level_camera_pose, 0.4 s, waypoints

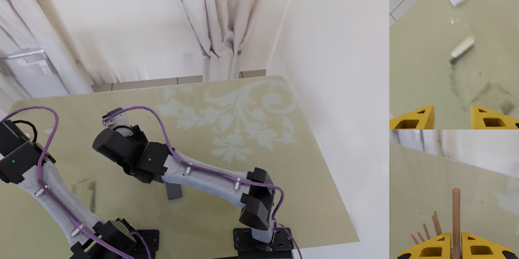R -228 610 361, -40 46 79, 88 -3 47, 3. L -491 632 250, -61 77 17, 55 26 79, 24. Camera 915, -2 86 51, 100 2 0
R443653340460546579588497547003 L377658312439577517555526579024

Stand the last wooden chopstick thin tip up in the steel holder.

R443649341459543581589500546000 L378658312440578518556525579025
